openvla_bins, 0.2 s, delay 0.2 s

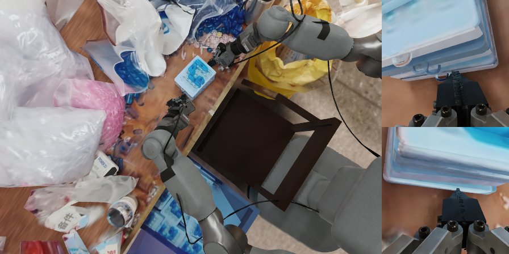R 60 -243 967, -68 24 69, -63 -69 -37, 0. L -27 -125 960, 21 -61 77, 64 68 36, 0. Camera 959, -1 -6 -100

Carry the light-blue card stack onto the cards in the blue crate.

128 128 117 128 128 128 0 129 128 118 127 128 128 1
